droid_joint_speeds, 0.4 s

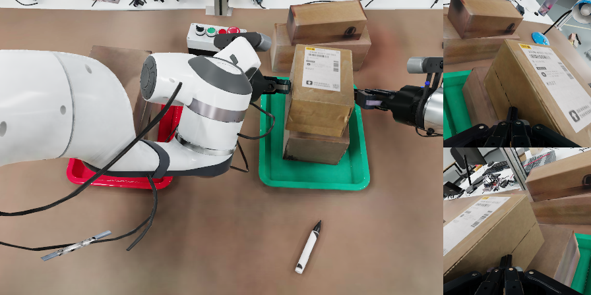R joints 34 -4 -12 -148 137 152 -122, 491 -281 209, 61 61 -51, 42 -79 -45, 1. L joints -59 40 2 -87 -111 174 72, 509 -144 209, 39 -74 -55, -51 -67 53, 0. Camera -8 -3 860, 49 0 -87, 0 -100 0

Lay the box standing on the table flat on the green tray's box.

[-0.11, 0.22, -0.09, 0.01, 0.18, -0.37, -0.38, 1.00, -0.07, 0.32, 0.14, 0.40, -0.21, 0.00, 0.31, 0.99]
